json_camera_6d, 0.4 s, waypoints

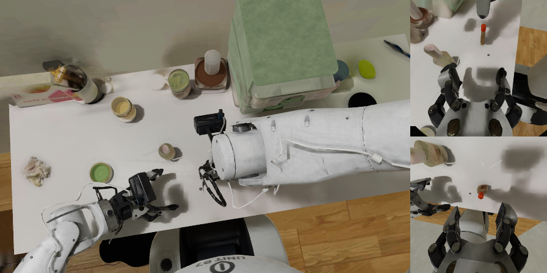R 33 86 734, -15 23 96, 96 -19 19, 86. L -97 137 776, 81 -29 51, 43 88 -18, 86. Camera 842, 0 -19 -98
{"right": {"position": [0.033, 0.086, 0.734], "rotation": [-0.223, -0.956, 0.189, 0.964, -0.186, 0.192], "gripper": 0.086}, "left": {"position": [-0.097, 0.137, 0.776], "rotation": [0.402, -0.368, -0.839, 0.434, 0.883, -0.179], "gripper": 0.086}}

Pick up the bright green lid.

{"right": {"position": [0.048, 0.093, 0.718], "rotation": [-0.643, -0.765, -0.035, 0.663, -0.579, 0.474], "gripper": 0.086}, "left": {"position": [-0.167, 0.117, 0.780], "rotation": [0.679, -0.443, -0.585, 0.432, 0.886, -0.170], "gripper": 0.086}}
